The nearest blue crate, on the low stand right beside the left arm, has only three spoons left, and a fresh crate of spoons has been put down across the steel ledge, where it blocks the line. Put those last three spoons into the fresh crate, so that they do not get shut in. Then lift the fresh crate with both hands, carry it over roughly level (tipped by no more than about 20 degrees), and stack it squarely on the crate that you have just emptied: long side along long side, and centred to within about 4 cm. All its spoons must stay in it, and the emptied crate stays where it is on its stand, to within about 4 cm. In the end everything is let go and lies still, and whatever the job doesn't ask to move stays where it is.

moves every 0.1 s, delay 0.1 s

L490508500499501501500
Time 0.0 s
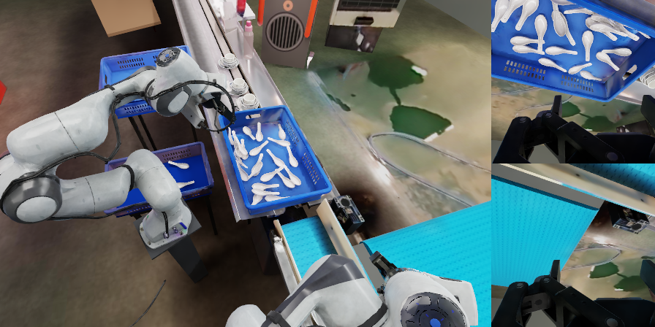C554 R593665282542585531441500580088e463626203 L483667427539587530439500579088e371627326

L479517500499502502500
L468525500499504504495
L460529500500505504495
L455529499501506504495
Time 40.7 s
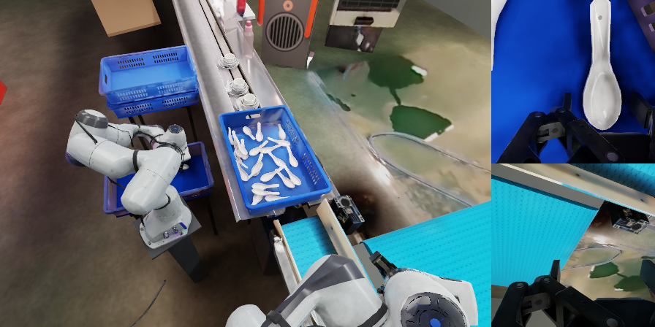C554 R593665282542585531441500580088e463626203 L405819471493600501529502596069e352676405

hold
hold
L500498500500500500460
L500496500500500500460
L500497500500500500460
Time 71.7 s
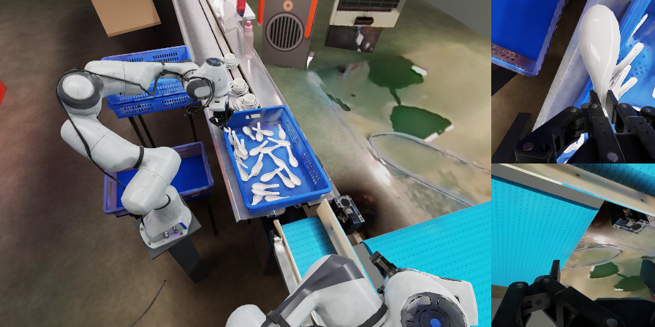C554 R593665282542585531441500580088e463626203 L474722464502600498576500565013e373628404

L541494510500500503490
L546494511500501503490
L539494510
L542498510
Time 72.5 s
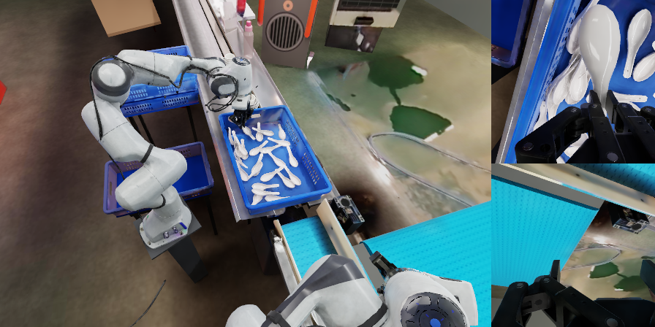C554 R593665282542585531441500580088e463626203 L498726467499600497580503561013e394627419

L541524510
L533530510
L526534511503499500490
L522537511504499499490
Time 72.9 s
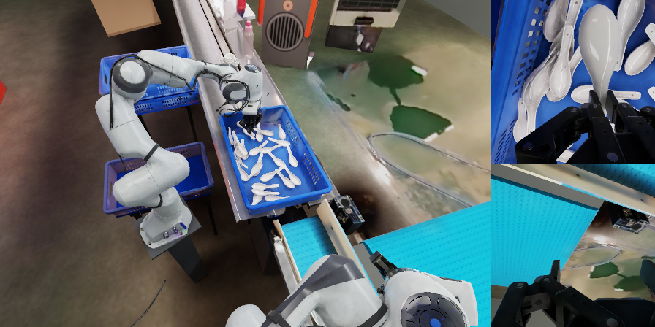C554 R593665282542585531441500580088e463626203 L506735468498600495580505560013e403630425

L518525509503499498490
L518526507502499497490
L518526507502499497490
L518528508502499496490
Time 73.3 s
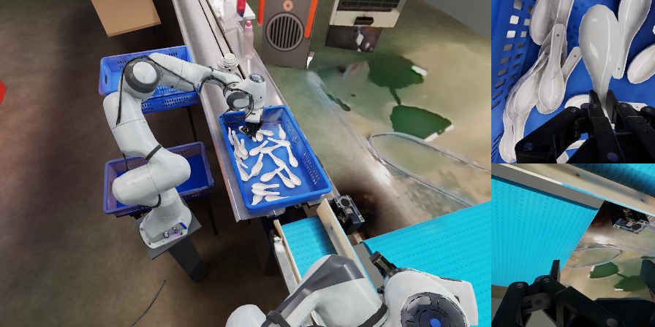C554 R593665282542585531441500580088e463626203 L508746468495600497580505560013e409633428

L518521506501499496490
L517518506501499496490
L516515507501498496490
L515514508502498496490
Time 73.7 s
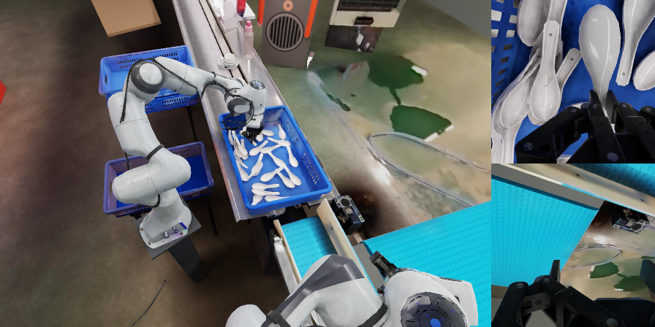C554 R593665282542585531441500580088e463626203 L509754468496600497580505560013e411636431

L514512507502498496490
L514509507502499496490
L514507507502499496490
L514507507502499497490
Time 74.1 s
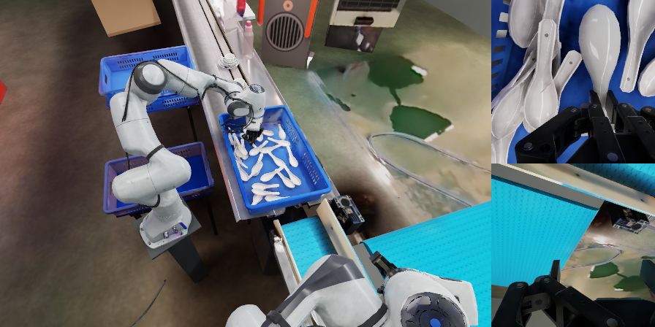C554 R593665282542585531441500580088e463626203 L509757468496600497580505560013e411638432

L514507507502498497490
L515507507502498497490
L515504508502499496490
L515502508502499496490
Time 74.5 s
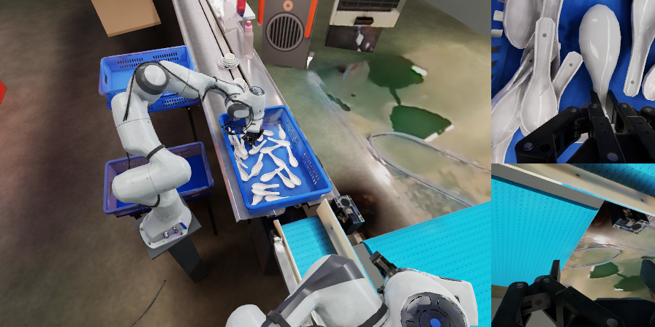C554 R593665282542585531441500580088e463626203 L509760468496600497580505560013e412640433

L514500508502499496490
L513499508502499496490
L513498508502499497524
L513498508502499497524
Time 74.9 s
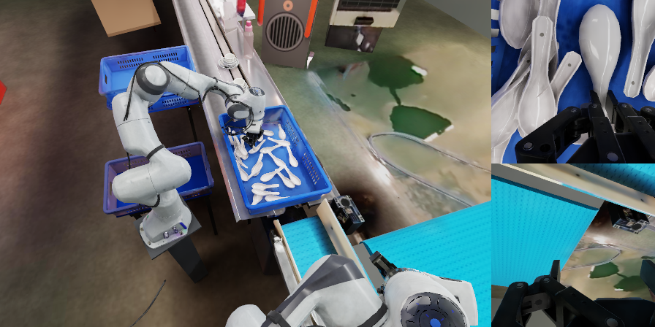C554 R593665282542585531441500580088e463626203 L509761468496600497580505560013e412640434

L513498508502499497524
L513498508502499497515
L513498508502499497500
L512498506501498497500
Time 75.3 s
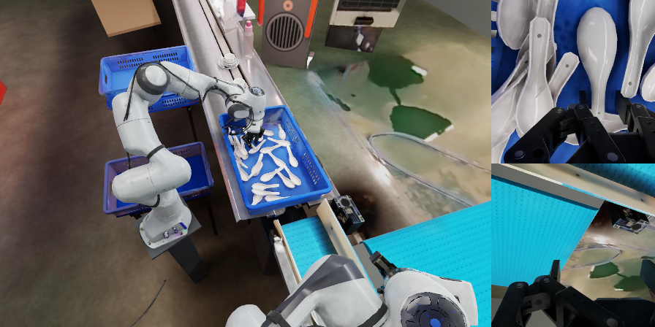C554 R593665282542585531441500580088e463626203 L510761469497600498580504560037e412641434

L509499503
L505499501
L503499500
L502498500
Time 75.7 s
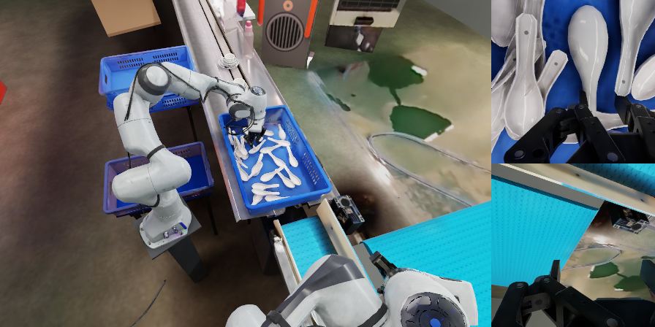C554 R593665282542585531441500580088e463626203 L512761470498600498579503561037e413642435

L501498500
L501498500
L501498500
L501498500
L501498500
L501498500
L501498500
L501498500
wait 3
R491504509499497500500 L499488500
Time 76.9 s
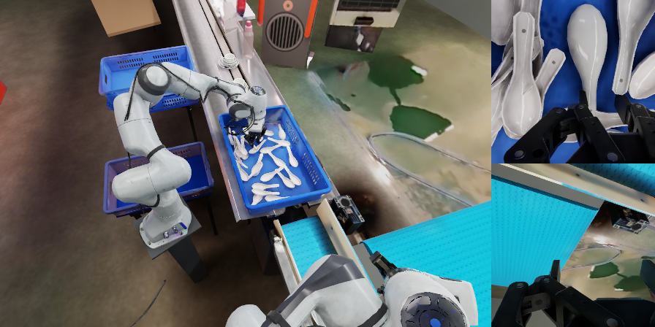C554 R593665282542585531441500580088e463626203 L512760470499600498579502561037e412642435

R482508518498494500500 L499477500
R472513528498490500500 L499471501499498500500
R465516533498489500500 L496469502499496500500
R460517535498488500500 L494469501497494501500
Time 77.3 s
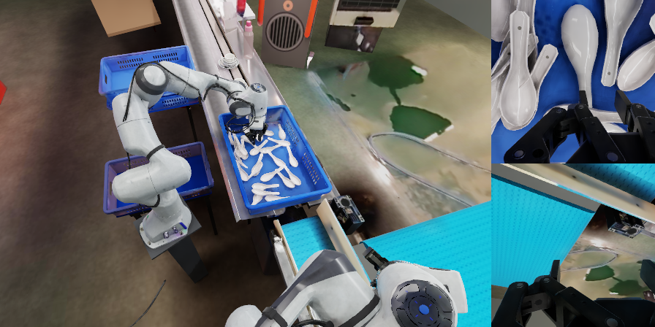C554 R590666287540586530436503577088e464626202 L515755471501600500579499562037e411641434

R468513526500491500500 L492477498497494502500
R467512525500492500494 L492478499496492502500
R465513526501491500494 L494477500495489501500
R461514530501490500494 L495474501495487501500
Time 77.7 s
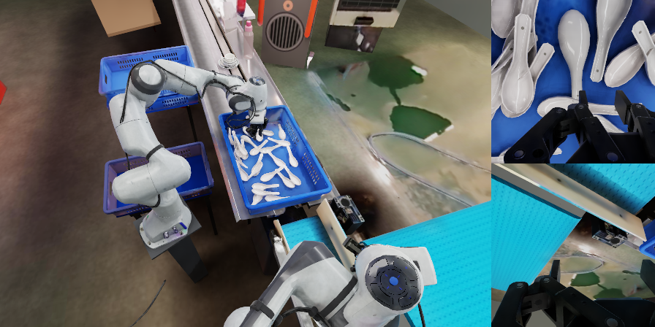C554 R581671296537588531427506569083e466627198 L516749474504600498573498568037e409640433

R467512524501492500500 L494477500496489502500
R467512525501492500500 L494477501496489502506
R466513527501492500500 L496476502496488502506
R463515531501491500500 L497474504495486502506
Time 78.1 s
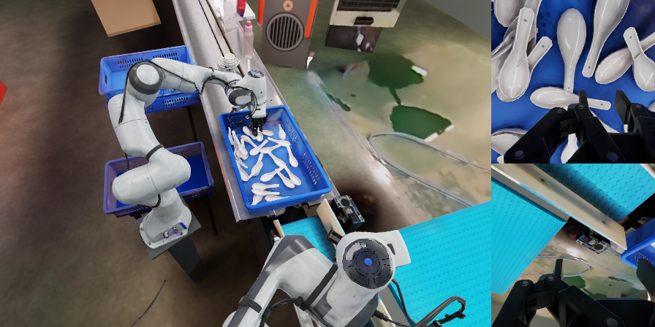C554 R573674303534589532422507562082e468627196 L517744476507600496566498575039e408640433

R470512525501493500500 L495478502496489502500
R471513527501492500500 L496478504496489502500
R470514529501492500500 L498479505496488502500
R467516534501490501500 L500477507496487502500
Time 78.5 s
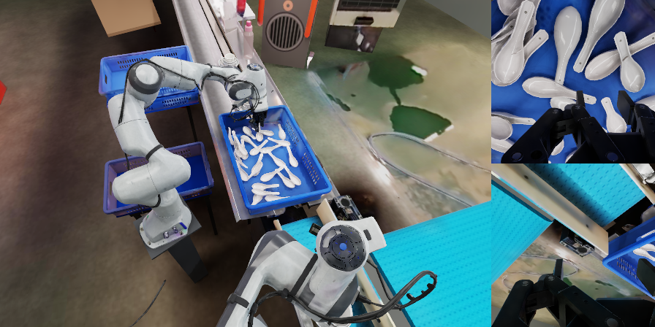C554 R564677310531589533416509554082e471627193 L518739480510599494556499583043e409640433

R474515529501493501500 L500480504497490502500
R473516531500492502493 L503482506497490502505
R472517533499492502493 L505483507496489502505
R468518537499490502494 L508483510495487501505
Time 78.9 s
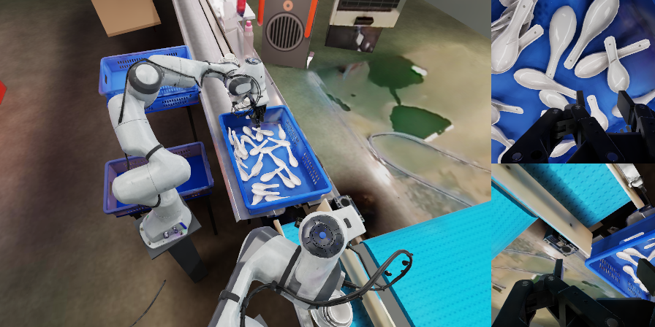C554 R556680318529589535412511545079e475625192 L519735484513599493545500589045e409639433

R474515531499493502500 L507486507496490502500
R473515532499492502500 L508489509496489501500
R471515534499492502500 L510492510495488501500
R467515538499490502500 L512492513495487500500
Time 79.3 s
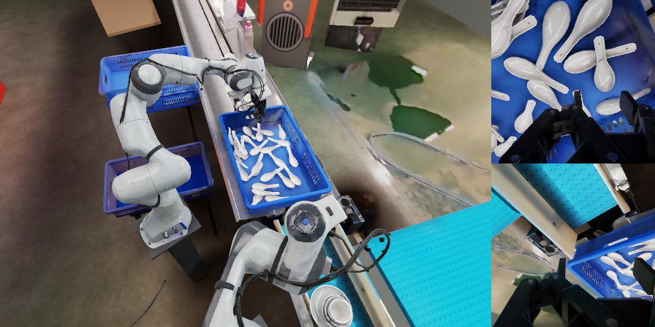C554 R548685325526590535408512536076e480620194 L521732489515599493534502594048e411640433

R472512532499492502500 L511493510495490500500
R472514533499492503495 L513493510495490499500
R471516535498492503495 L515494511494489498500
R467519538498491503495 L518495514494487498500
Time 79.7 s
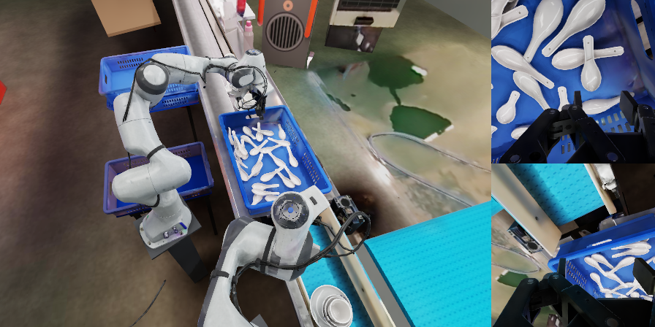C554 R539690334522591536404514526071e486614200 L523731495516598493520503598048e415641434

R473516532498492503500 L517495510494490498500
R472518533498492503500 L518495511494490497506
R471520534498491503500 L519494512494489497506
R467523536498490503500 L519493515494487497506
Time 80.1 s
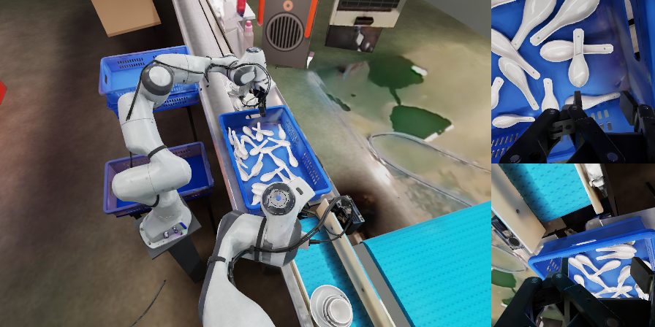C554 R532695341519592535402514517071e490608207 L525732501519598493508505600053e418643436

R473519530499492503500 L517493511495490497500
R473521531498491503500 L519492511495490497500
R472523532498490503500 L520491513495489496500
R469526535498489502500 L521490516495488496500
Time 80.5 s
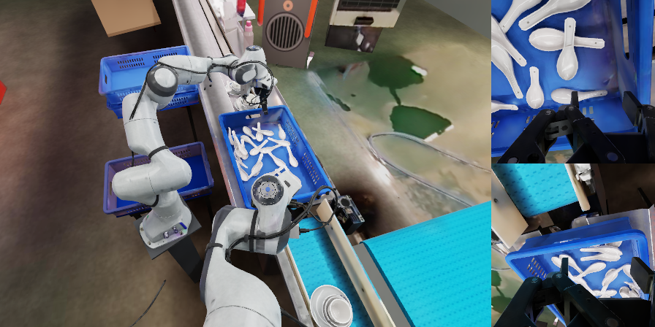C554 R524701349516593534401514508071e495603217 L528732506522597493496508600054e421647437

R474522529498491502500 L519489513496491496500
R475524529498490502493 L520489514496490496505
R475526530498489501493 L521489515495489496505
R473529532498487501493 L522489518495487496505
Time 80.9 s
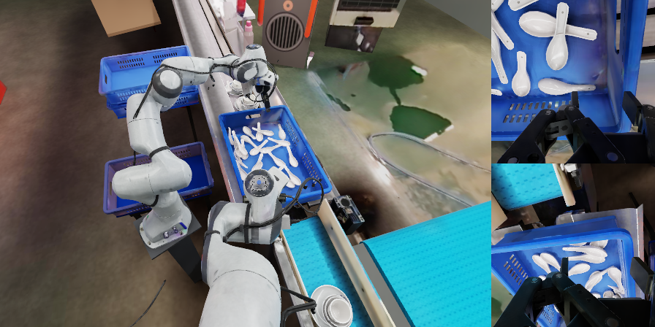C554 R517708356512594533401513499064e498600228 L531733512525597493484511598058e424650439

R478524527498490500500 L521488513496490496500
R479527528497489500500 L522491514497492496500
R479528529497489500500 L522493515497494496500
R480528529498489500500 L522493517497494496500
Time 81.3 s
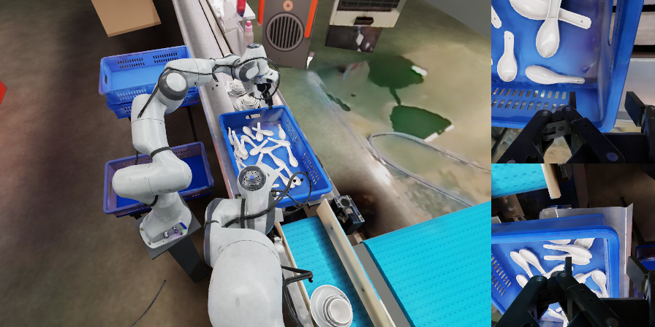C554 R510714361508595531401512490064e501599238 L533734516527596494475513596059e428653440

R486522524499492500500 L520491513497496497500
R489521521499493500500 L520492511498498497500
R490518519499494499500 L520491510498500497500
R490516518500494499500 L519491510
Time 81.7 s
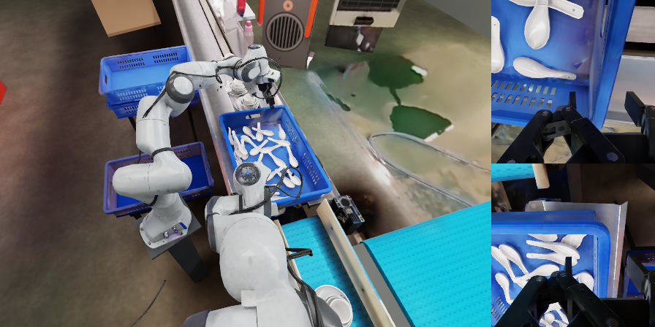C554 R505721366506595530402512482064e505599248 L535737521528596494470515594059e433658441

R490514516500495500500 L518489509499502497500
R492512514500497500500 L518487508500502497500
R493511513500497500500 L517485507501503497500
R494510512 L516484506501504497500
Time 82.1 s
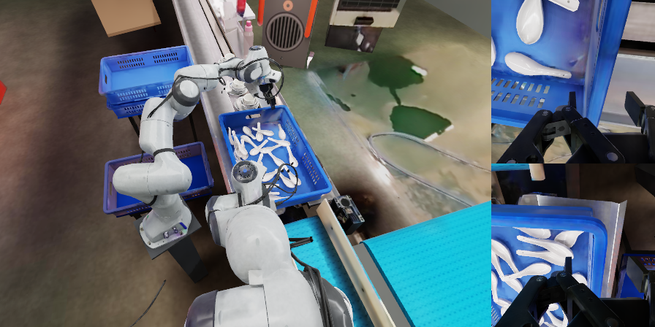C554 R503725369505596528404512476064e507599254 L537741524528596493467516593059e437662441

R494509511 L515483506501505497500
R494509511501498501500 L515483506501505497500
R494509511 L515483506501505497500
R495507509 L515481504501505497500
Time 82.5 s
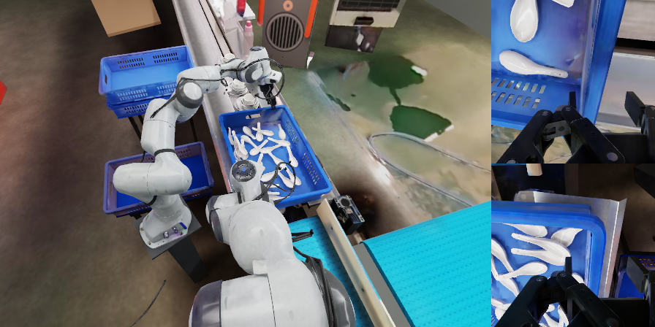C554 R501727371504596528404511474064e509600257 L538743525528596493467516593059e440665441

R497505508 L515479503501505497500
R498504506 L514477502502504497500
R498503506 L513476501502504497500
R499502505 L513475500502505497500
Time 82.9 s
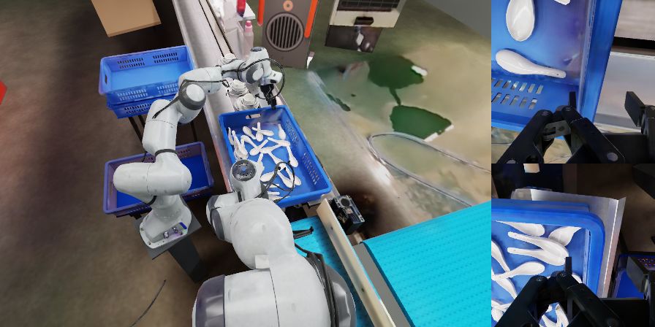C554 R501727372503596528404511473064e509600259 L538744526528596492467517593059e442666441

R499502505 L513475500502505497500
R499502505 L513475500502505497500
R499502505 L513475500502505497500
R499502505 L513475500502505497500
R499503504 L511477500501504497500
R498502503 L506482499
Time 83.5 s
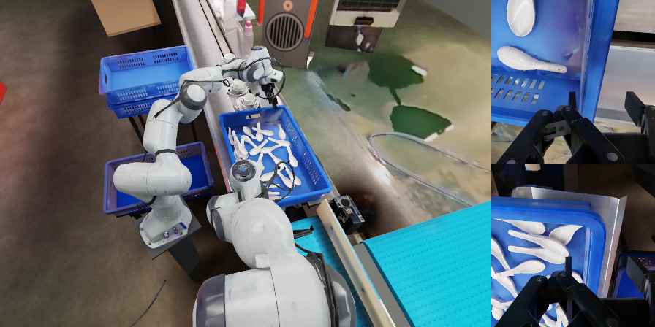C554 R501727372503596529404512473064e510600259 L541741526530595493470517594059e443666440

R499502502 L501488499
L498493499
L497496498
L497496498
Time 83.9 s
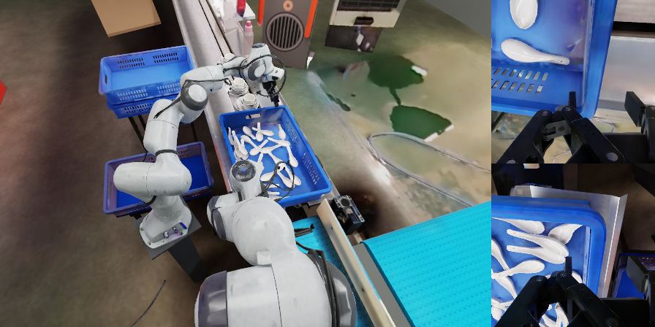C554 R500728373503596529404511473064e510600260 L542739527531595493471517594059e444666440

L497496498
L497496498
L497496498
L497496498
L497496499
